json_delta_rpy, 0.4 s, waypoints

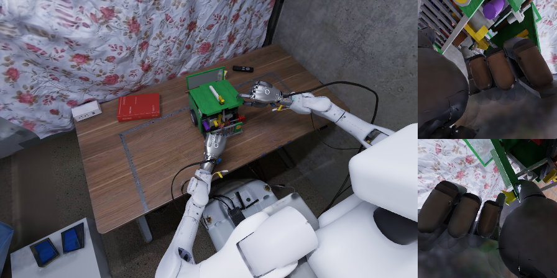R 536 -73 246, 75 42 -52, -32 -46 -83, 25, tips -62 -144 231, -61 -178 229, -25 -142 141, -5 -144 132, 11 -151 128. L 469 54 111, 69 -36 -63, 56 -28 78, 43, tips -74 138 217, -75 193 221, -35 149 126, -22 154 116, -3 163 109. Camera 30 341 963, 46 -23 -86, -45 -89 0

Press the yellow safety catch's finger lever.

{"right": {"position": {"x": -4.2, "y": -0.4, "z": -21.0}, "rotation": {"roll": -0.7, "pitch": -1.5, "yaw": -0.1}, "grip": 0.28, "thumb": {"thumb_x": 0.3, "thumb_y": -0.5, "thumb_z": -0.1}, "index": {"index_x": 0.2, "index_y": 0.5, "index_z": -0.2}, "little": {"little_x": 0.0, "little_y": -0.1, "little_z": -0.1}}, "left": {"position": {"x": 0.1, "y": 0.1, "z": 0.1}, "grip": 0.48, "index": {"index_x": 0.3, "index_y": -0.6, "index_z": -0.1}}}
